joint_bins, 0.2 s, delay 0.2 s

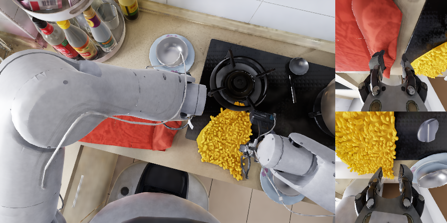R joints -142 32 132 -130 42 57 38, 283 -231 62, 3 -1 -100, 0 -100 1, 45. L joints 141 95 -126 -96 -107 34 -15, 353 26 44, 0 -1 -100, 11 -99 1, 43. Camera 230 40 807, 16 4 -99, 24 -97 0

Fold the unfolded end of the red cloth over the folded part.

128 128 128 128 128 128 128 98 130 130 128 129 129 128 130 93
